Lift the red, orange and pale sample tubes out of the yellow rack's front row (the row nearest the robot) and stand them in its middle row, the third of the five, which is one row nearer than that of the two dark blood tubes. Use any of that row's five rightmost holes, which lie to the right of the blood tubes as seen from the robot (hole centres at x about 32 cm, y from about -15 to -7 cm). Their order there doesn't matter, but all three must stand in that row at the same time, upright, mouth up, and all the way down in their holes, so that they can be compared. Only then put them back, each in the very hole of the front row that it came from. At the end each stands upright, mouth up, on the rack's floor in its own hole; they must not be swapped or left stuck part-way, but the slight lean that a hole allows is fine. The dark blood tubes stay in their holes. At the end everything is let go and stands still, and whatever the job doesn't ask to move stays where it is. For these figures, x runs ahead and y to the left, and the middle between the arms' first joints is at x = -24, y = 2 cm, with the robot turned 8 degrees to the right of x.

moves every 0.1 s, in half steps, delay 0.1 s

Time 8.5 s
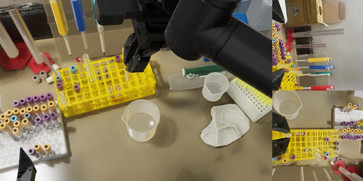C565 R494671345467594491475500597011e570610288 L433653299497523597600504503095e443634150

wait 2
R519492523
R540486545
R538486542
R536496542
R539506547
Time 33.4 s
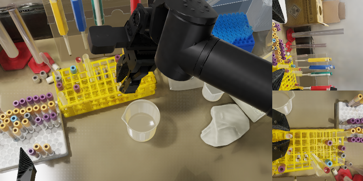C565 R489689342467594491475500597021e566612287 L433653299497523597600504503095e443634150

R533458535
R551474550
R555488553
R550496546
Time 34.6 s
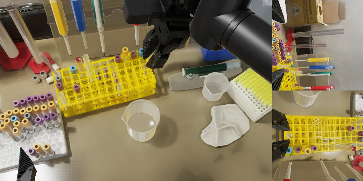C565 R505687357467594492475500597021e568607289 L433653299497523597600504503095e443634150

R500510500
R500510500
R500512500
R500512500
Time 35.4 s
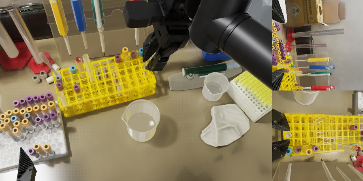C565 R505691357467594492475500597021e566608289 L433653299497523597600504503095e443634150

R500498500500500500487
R500498500500500500487
R500498500500500500490
R500496500
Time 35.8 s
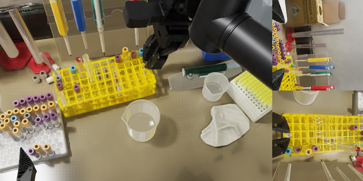C565 R505690357467594492475500597011e566608289 L433653299497523597600504503095e443634150

R500484502
R499472504
R499456506500500500504
R497444506
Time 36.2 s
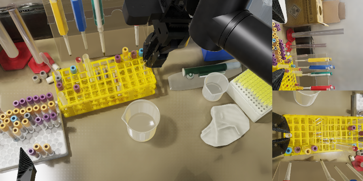C565 R505687357467594491475501597011e567607289 L433653299497523597600504503095e443634150

R497438506
R499438504
R497442495
R492446489
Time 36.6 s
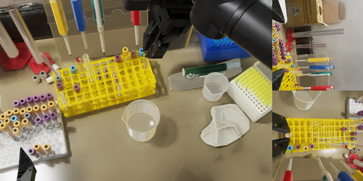C565 R505676357468594491475501597011e570603290 L433653299497523597600504503095e443634150

R491468491
R496488499
hold
hold
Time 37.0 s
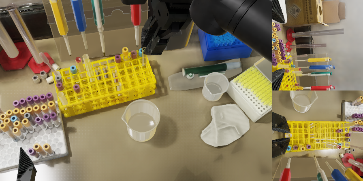C565 R504671356467594491475500597011e572602291 L433653299497523597600504503095e443634150

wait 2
R479492479
R460486455
R466490460
R469502463
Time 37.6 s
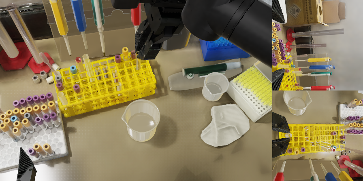C565 R499669351467594491475500597011e573602290 L433653299497523597600504503095e443634150

R464510456
R469522463
R483532479
R497540491
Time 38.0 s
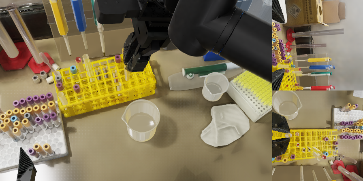C565 R494671345467594492475500597011e573605290 L433653299497523597600504503095e443634150

R499542494
R501550496
R501552496
R503548496
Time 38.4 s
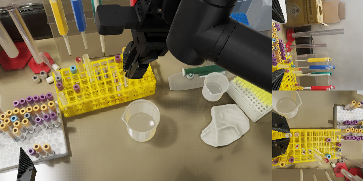C565 R493679344467594492475500597011e571608288 L433653299497523597600504503095e443634150

R501538496
R501532496
R501528496
R501524496
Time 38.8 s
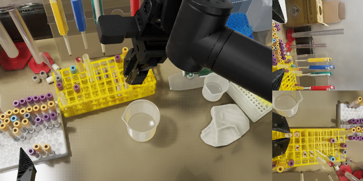C565 R493685344467594491475500597011e570610287 L433653299497523597600504503095e443634150

R501518496
R500516498
R500516498
R500518498
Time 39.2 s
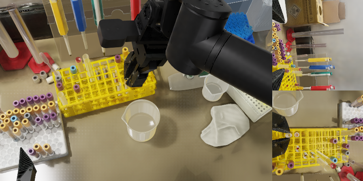C565 R493688344467594491475500597011e570611287 L433653299497523597600504503095e443634150

R500516498
R500512498
R500508498
R501504496
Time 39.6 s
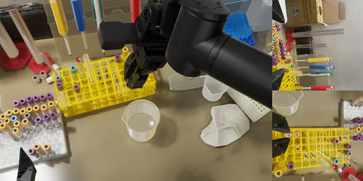C565 R493690344467594491475500597011e569612287 L433653299497523597600504503095e443634150

R500504498
R500504498
R502504498
hold
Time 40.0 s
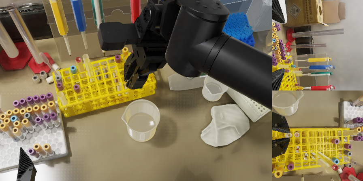C565 R493690344467594491475500597011e569612287 L433653299497523597600504503095e443634150

hold
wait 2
R502500500500500500514
R500500500500500500511
R500482502500500500509
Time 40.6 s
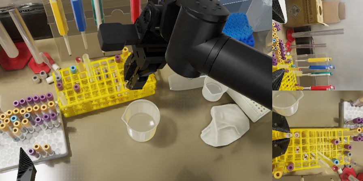C565 R493691344467594491475500597016e569612287 L433653299497523597600504503095e443634150

R498466502
R483458520
R469460532
R460478534
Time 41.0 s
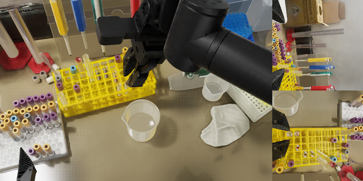C565 R492686345468594491476501597022e567610288 L433653299497523597600504503095e443634150

R463498529
R473508520
R479506517
R486506510
